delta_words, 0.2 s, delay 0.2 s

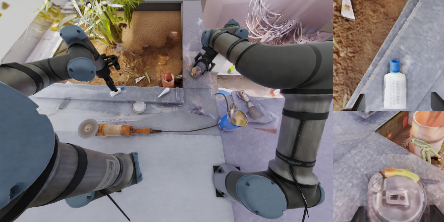R 222 633 576, -51 76 -39, -60 1 80, 87. L -334 551 392, 0 100 0, 51 0 -86, 87. Camera 648, -2 93 37, 100 2 0

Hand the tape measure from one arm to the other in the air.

R left 4 down 3 near 3 tipaway 0 close 41 L right 0
